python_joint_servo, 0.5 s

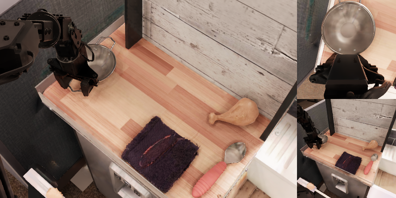R joints 38 20 27 0 43 18, 243 188 32, 1 1 -100, 34 -94 0, 37. Camera 42 -173 619, 39 35 -85, 66 -75 0
arm.servo_j([0.660, 0.343, 0.463, -0.005, 0.755, 0.313])
arm.gripper.move(0.037)

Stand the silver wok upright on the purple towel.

arm.servo_j([0.584, 0.175, 0.611, -0.009, 0.789, 0.383])
arm.gripper.move(0.000)
